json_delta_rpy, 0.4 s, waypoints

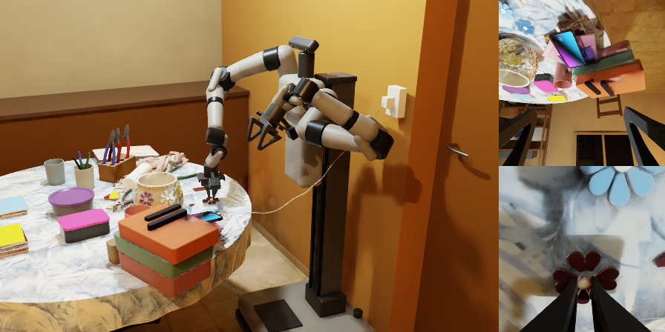R 342 -66 18, 2 0 -100, 99 -11 2, 13. L 277 262 333, 59 1 -81, -3 100 -1, 89. Camera 797 1715 816, -31 -89 -34, -95 33 0

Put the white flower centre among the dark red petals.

{"right": {"position": {"x": -0.7, "y": -1.9, "z": 0.0}, "rotation": {"roll": -0.4, "pitch": 0.7, "yaw": -0.3}, "grip": 0.29}, "left": {"position": {"x": 0.0, "y": 0.1, "z": 0.0}}}
